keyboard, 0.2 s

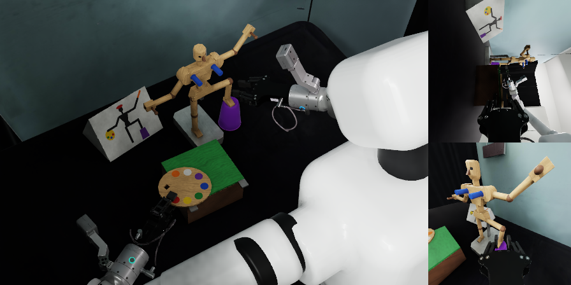R 73 975 946, -89 25 39, 38 -7 92, 26. L -91 1028 639, 47 0 88, 1 -100 -1, 31. Camera 1118, 1 79 62, 100 -1 0

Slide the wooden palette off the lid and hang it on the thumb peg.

L> d1 w1 x1
